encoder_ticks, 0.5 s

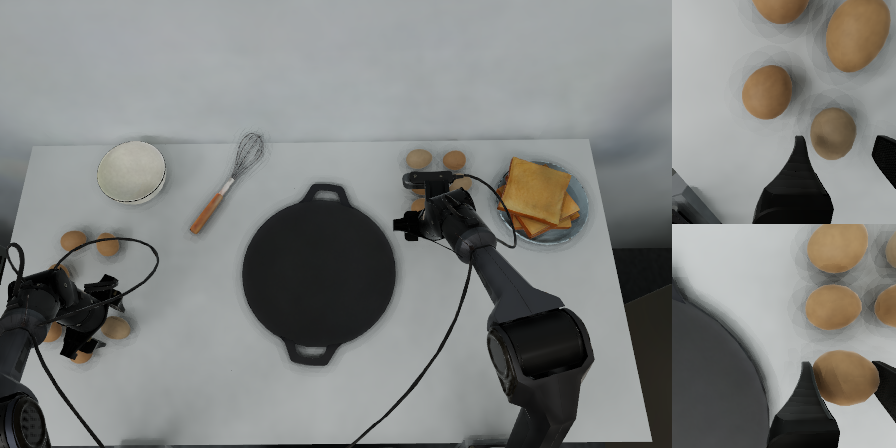R joints 13 113 -76 -7 42 17, 418 -217 51, 24 -2 -97, 0 -100 2, 50. L joints 18 94 -47 -1 48 -51, 247 372 52, -2 -1 -100, 92 -38 -2, 59. Camera 67 -48 985, 36 1 -93, -2 -100 -1
2195,3339,1184,1973,2530,2244,50,2249,3114,1514,2032,2591,1471,59

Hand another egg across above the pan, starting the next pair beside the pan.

2190,3378,1201,1985,2488,2245,65,2246,3164,1542,2027,2510,1493,46
